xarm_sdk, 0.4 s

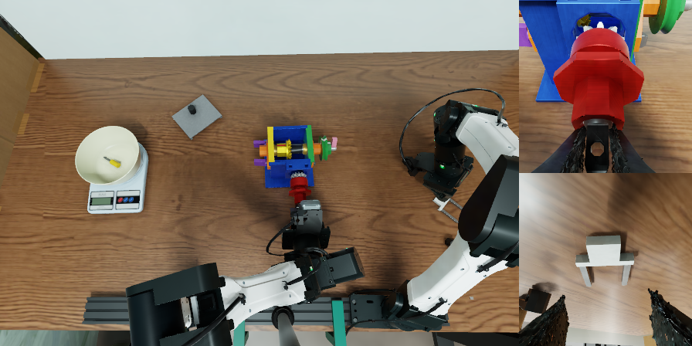R 284 -409 59, -34 -36 -87, 74 -68 -2, 49. L 227 -37 95, 88 3 -47, 3 -100 -2, 11. Camera 68 33 799, 34 4 -94, 0 -100 -4
right.set_servo_cartesian([283.6, -409.4, 59.5, -179.0, 29.7, 47.9])
right.set_gripper_position(446)
left.set_servo_cartesian([226.7, -37.2, 95.0, -177.8, -61.9, -0.3])
left.set_gripper_position(100)

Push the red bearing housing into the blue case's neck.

right.set_servo_cartesian([283.6, -409.4, 59.5, -178.9, 29.7, 48.0])
right.set_gripper_position(441)
left.set_servo_cartesian([232.0, -36.1, 95.8, -177.6, -61.9, -0.4])
left.set_gripper_position(0)
